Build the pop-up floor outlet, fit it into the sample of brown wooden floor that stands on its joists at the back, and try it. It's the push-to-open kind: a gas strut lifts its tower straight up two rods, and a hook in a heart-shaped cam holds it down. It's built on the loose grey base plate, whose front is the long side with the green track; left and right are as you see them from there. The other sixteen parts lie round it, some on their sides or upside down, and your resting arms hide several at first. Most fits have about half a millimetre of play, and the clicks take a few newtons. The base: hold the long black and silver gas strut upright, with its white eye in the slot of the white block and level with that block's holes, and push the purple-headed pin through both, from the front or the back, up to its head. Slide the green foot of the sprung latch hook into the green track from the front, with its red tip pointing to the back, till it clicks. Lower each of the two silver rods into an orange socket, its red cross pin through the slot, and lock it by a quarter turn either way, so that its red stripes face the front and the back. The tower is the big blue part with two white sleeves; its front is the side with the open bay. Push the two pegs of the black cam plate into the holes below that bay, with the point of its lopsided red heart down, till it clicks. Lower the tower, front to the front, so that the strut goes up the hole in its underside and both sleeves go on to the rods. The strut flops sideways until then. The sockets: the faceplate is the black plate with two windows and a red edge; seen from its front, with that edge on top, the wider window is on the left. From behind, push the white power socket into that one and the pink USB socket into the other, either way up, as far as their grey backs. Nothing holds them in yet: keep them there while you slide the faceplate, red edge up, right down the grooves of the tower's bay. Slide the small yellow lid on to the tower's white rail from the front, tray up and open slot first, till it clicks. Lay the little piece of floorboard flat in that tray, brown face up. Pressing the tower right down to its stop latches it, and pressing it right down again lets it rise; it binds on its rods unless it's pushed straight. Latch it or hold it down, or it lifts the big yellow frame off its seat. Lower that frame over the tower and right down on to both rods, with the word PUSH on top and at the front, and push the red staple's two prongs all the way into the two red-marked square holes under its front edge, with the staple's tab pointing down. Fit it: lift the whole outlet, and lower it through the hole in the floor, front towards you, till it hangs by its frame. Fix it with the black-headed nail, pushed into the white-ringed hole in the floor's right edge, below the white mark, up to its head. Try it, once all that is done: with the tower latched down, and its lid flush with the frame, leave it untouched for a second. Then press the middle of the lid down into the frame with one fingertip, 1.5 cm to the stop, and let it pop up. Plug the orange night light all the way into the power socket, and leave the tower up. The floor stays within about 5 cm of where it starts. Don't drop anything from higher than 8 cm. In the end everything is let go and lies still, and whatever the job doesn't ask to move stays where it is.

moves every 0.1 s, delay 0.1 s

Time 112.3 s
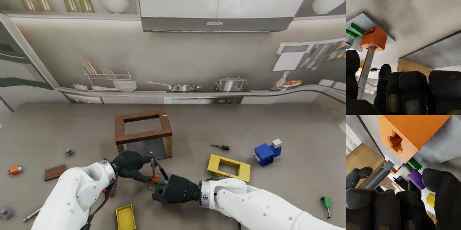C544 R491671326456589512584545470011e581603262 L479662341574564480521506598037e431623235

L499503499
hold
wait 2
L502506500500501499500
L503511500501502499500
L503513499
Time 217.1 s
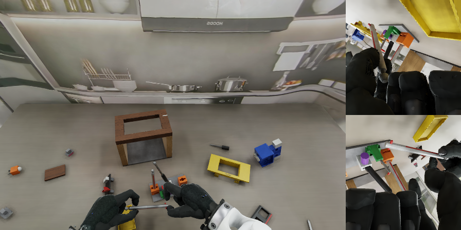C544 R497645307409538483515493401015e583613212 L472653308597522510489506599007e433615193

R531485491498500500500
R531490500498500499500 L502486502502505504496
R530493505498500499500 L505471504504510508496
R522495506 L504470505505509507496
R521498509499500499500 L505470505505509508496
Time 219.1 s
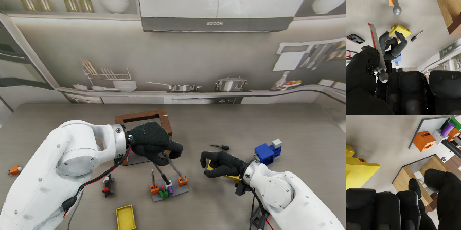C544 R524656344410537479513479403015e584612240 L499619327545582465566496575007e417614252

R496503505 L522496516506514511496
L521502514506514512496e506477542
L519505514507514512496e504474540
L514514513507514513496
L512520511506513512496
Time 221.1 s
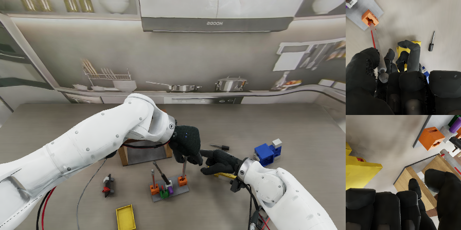C544 R523657345410537479513478403015e581612243 L510637335494596473591516539007e418591283

hold
L498504500
L498506500501498500496
L498508500
L499508498500498500496e493492503
L500505498e494491504
L497501501
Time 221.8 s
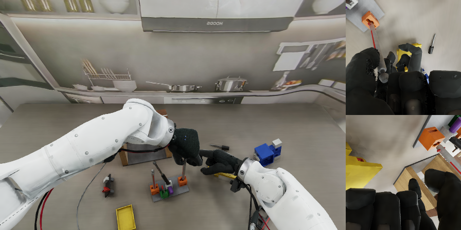C544 R523657345410537479513478403015e581612243 L509640335495596474589516542007e416590283

L500499501
hold
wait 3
L500500499500501499496
hold
Le498495502
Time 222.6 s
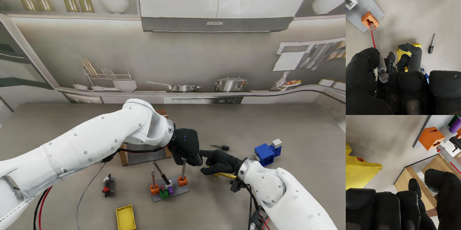C544 R523657345410537479513478403015e581612243 L509640335496596474590515541007e416589284

Le499496502
hold
hold
hold
hold
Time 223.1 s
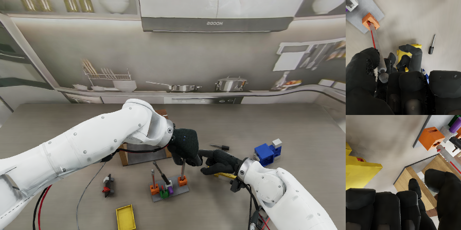C544 R523657345410537479513478403015e581612243 L509640335496596474590515541007e415588284

hold
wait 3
L500502501
L500504501500501500496
L500506500
L502506499e500493504
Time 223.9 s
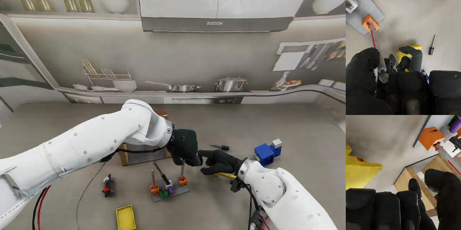C544 R523657345410537479513478403015e581612243 L509641336496597474590515541007e415588284

L501507499e500492505
L497509499
L496511500
L495513499
L495513499
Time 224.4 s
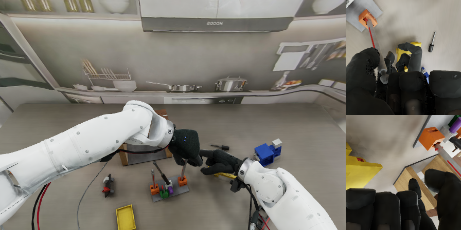C544 R523657345410537479513478403015e581612243 L510641336498597475591512540007e415586285

L495512498499500503496e500498501
L495512498499500503496e500498501
L494512498499500503496
L494512498499499503496
L494512497499499503496
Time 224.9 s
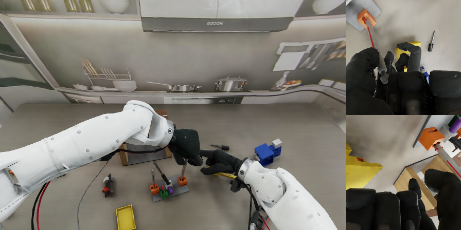C544 R523657345410537479513478403015e581612243 L510641336498597474591512540007e415585286

L494512497499500503496
L494512497499500503496
L494512497499500503496
L494512497499500503496
L494512497499500503496
L494512497499500503496
L494512497499500503496
L494510497499500504496
L494507497499500504496
L494504497500500503496
L495501497
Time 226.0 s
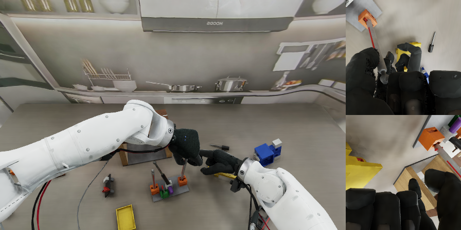C544 R523657345410537479513478403015e581612243 L510641336497597474591514540007e415584286

L496499498
L498496499e497490504
L499497500e498491504
L499497501
hold
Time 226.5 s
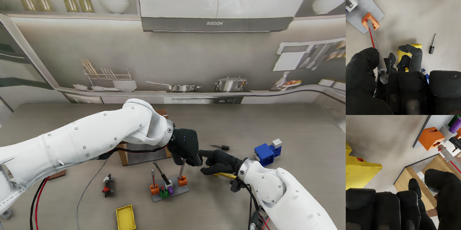C544 R523657345410537479513478403015e581612243 L509640336495596474590515540007e414583286

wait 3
L500500499500500498496
L500500500500501495496
L499502500500501494496
L498501501500500493496
L498501501500499496496
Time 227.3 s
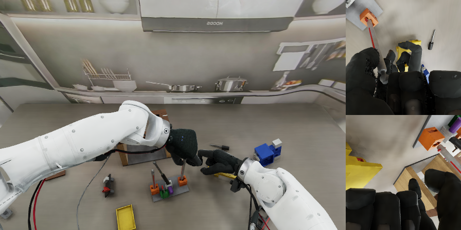C544 R523657345410537479513478403015e581612243 L509640335503597474592508539007e413583286

L498501501
hold
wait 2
L501499500499500499496
L502499500499501498496
hold
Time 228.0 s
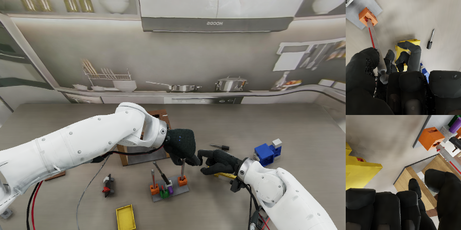C544 R523657345410537479513478403015e581612243 L509640335505596474592506539007e412584285

hold
hold
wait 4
L500502499
L500503499
L500503499
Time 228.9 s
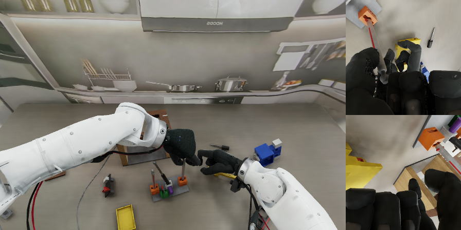C544 R523657345410537479513478403015e581612243 L509640335505596473592506538007e412584285

L500503500
L500504500
L500504500
L500503499
L500502499
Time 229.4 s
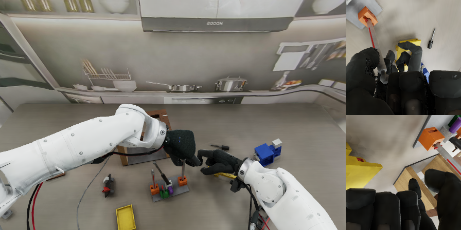C544 R523657345410537479513478403015e581612243 L509641335505596473592506539007e412584285

L500502499e499496502
Le499496502
hold
hold
hold
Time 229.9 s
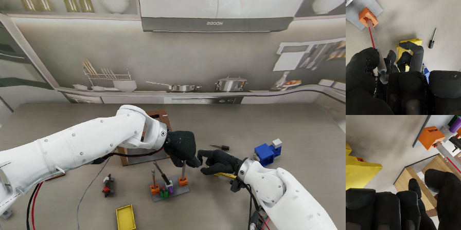C544 R523657345410537479513478403015e581612243 L509642335505596473592506538007e412584285

L500502500
L501505500
L501507499
L501509499
L501509498
L502508498
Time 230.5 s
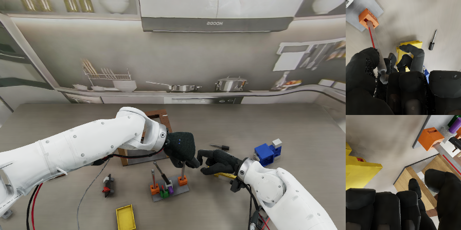C544 R523657345410537479513478403015e581612243 L509645335505596474592506539007e412584285

L502508498
L502509498
L501509498
L502508498
L502505498
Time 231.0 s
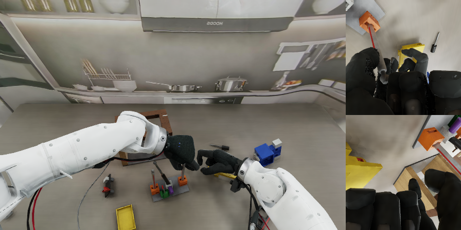C544 R523657345410537479513478403015e581612243 L509648335505596474592506539007e413585285

L501503498
L501503498
L501503498
L501503498
L501503498
L501503498
L500503499
L500503499
L500503498
L500503498
L500503498
L500503498
L500503498500500501518
L500503498500500501518
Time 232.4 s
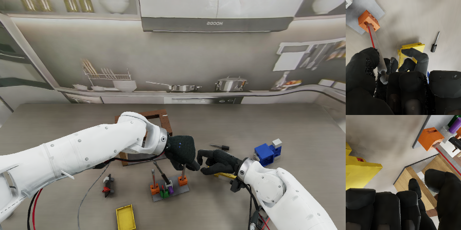C544 R523657345410537479513478403015e581612243 L509648336506596474592505539009e414586285

L500503498500500500511
hold
hold
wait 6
L501493497
L503486494
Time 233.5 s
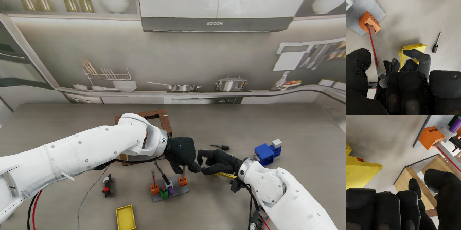C544 R523657345410537479513478403015e581612243 L509648334505596474592506539020e413586284

L505481491500500499500
L506479489501499498500
L502489489501498496500
L498499489500497494500
L495506489500496495500
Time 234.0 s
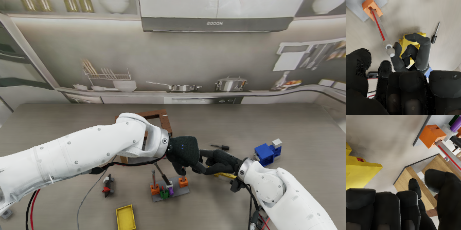C544 R523657345410537479513478403015e581612243 L511642329511596474591501541020e408586282

L496506489500497495500
R499485500501496498500 L496507487500497494500
R498470500503492496500 L494509486500496493500
R499461502506490495500 L494510485500496493500
R499477501504494497500 L496506491500497497500
